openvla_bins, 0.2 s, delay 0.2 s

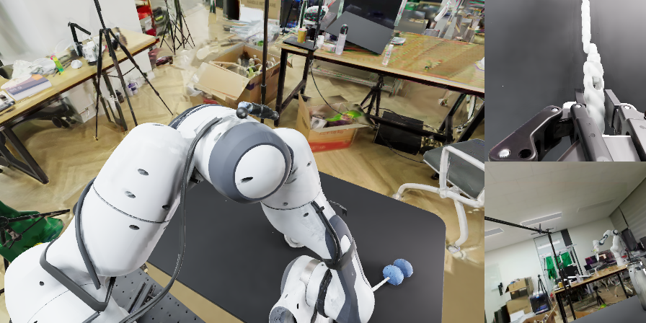R 288 429 802, 60 29 74, 48 61 -63, 22. Camera 901, 0 -71 -70

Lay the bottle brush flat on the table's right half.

128 128 128 128 128 128 0
